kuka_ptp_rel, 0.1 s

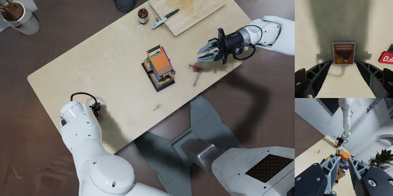R joints -25 -23 0 -87 31 -50 28, 437 -124 230, 20 97 -15, 72 -4 70, 18. L joints -7 -55 70 -53 36 -36 3, 516 409 13, 17 2 -99, -12 99 0, 65. Camera 304 207 903, 14 -9 -99, -52 -85 0

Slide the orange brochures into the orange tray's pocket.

R: GRIP(17.7)
L: PTP_REL {A1 -0.22, A2 0.25, A3 0.02, A4 -0.52, A5 0.05, A6 0.42, A7 -0.09}
L: GRIP(23.5)
